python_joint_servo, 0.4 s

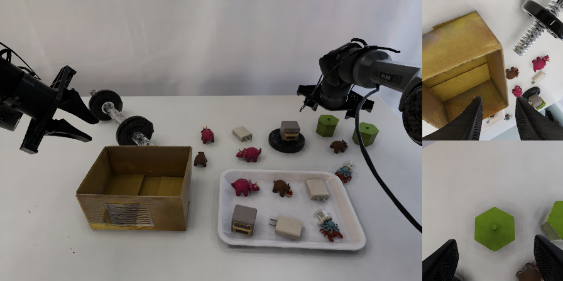R joints 5 140 -118 -24 43 49, 605 -315 92, 56 -31 -77, -50 -87 -1, 70. L joints 3 108 -82 -44 66 -50, 419 218 167, 28 -55 -79, 89 -16 43, 31. Camera -8 -16 457, 80 1 -60, 0 -100 -1
right.servo_j([0.090, 2.443, -2.052, -0.427, 0.758, 0.860])
right.gripper.move(0.070)
left.servo_j([0.049, 1.878, -1.439, -0.772, 1.148, -0.876])
left.gripper.move(0.031)

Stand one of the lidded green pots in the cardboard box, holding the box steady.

right.servo_j([0.094, 2.444, -2.060, -0.443, 0.769, 0.864])
left.servo_j([0.044, 2.029, -1.566, -0.836, 1.218, -0.964])
left.gripper.move(0.030)
